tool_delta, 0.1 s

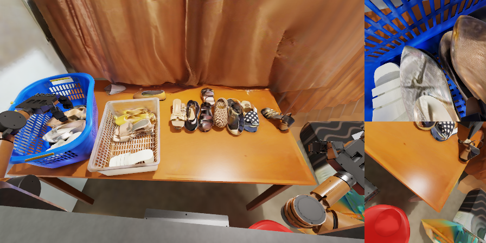R 571 545 310, 2 83 56, -100 -2 6, 150, tips -94 -46 167, -184 -207 115, -161 -231 111, -37 -90 43, -19 -109 35. L -692 683 613, 19 98 -9, -58 19 79, 98, tips -94 63 158, -138 167 149, -114 187 147, -36 90 43, -18 109 35. Base. Head 4 50. Camera 797, -1 77 64, 100 1 0

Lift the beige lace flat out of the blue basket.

R500500500i501500501r500500500l500500500 L508502502498499500499t499501500i500500500m500500500r500500500l500500500 B500500498
